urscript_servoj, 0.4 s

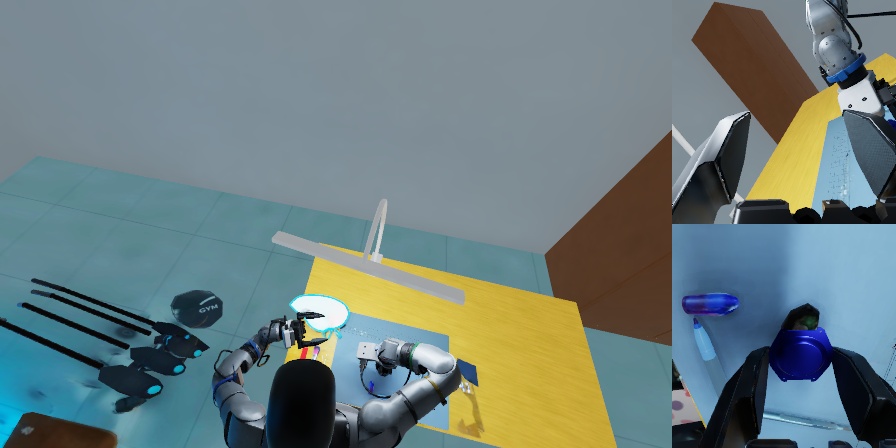R joints -76 -73 96 -27 52 55 21, 194 -205 45, -1 -1 -100, 97 -26 -1, 42. L joints -47 42 -66 31 -43 -68 -38, 258 -10 198, 0 -96 27, -79 -16 -59, 63. Camera -56 -37 1079, 62 -1 -78, 1 -100 2
servoj([-1.3243, -1.2752, 1.6709, -0.4646, 0.9074, 0.9516, 0.3608]) # right
rq_move(125) # right
servoj([-0.8264, 0.7301, -1.1446, 0.5390, -0.7449, -1.1856, -0.6702]) # left
rq_move(58) # left

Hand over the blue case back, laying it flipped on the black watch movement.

servoj([-1.3115, -1.2337, 1.6540, -0.4338, 0.9402, 0.9679, 0.3341]) # right
rq_move(255) # right
rq_move(57) # left
